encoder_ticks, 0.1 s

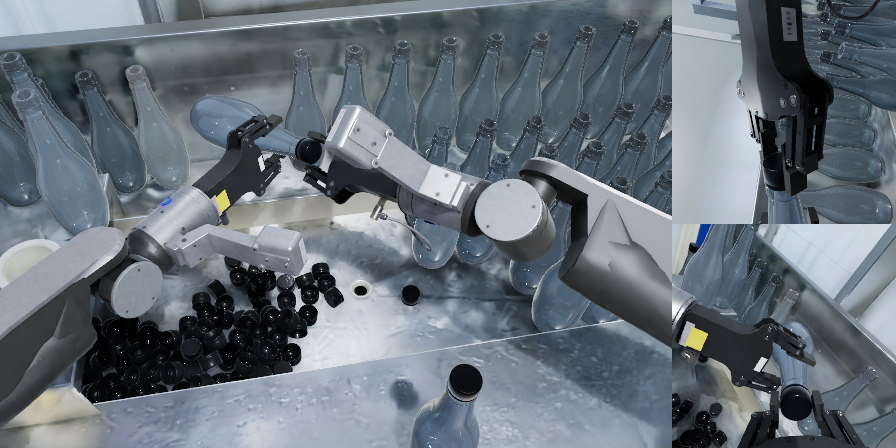R joints 76 50 -73 -101 51 22 4, 588 -26 299, 73 65 -24, 66 -57 49, 30. L joints -76 41 85 -85 0 0 3, 640 14 282, 74 -68 -2, -13 -11 -98, 37. Camera 107 26 746, 63 -11 -77, -16 -99 0
2917,2619,1215,894,2633,2300,2089,30,1180,2517,3013,1079,2048,2046,2080,37

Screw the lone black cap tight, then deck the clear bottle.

2853,2603,1296,897,2858,2336,2001,23,1180,2517,3013,1078,2048,2047,2080,0
